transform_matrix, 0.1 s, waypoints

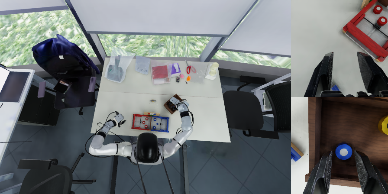R 351 -235 66, 14 19 -97, 77 -64 -1, 33. L 221 202 91, 45 -54 -71, -76 -65 1, 37. Camera 70 26 1122, 32 0 -95, 5 -100 1
right matrix: 0.624 0.768 0.143 0.351 0.744 -0.640 0.191 -0.235 0.238 -0.013 -0.971 0.066; gripper: 0.033
left matrix: 0.461 -0.762 0.454 0.221 -0.537 -0.647 -0.541 0.202 0.706 0.006 -0.708 0.091; gripper: 0.037

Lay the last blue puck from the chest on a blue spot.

right matrix: 0.626 0.766 0.149 0.352 0.741 -0.643 0.193 -0.234 0.243 -0.011 -0.970 0.061
left matrix: 0.458 -0.765 0.452 0.221 -0.542 -0.643 -0.540 0.202 0.704 0.002 -0.710 0.091; gripper: 0.038
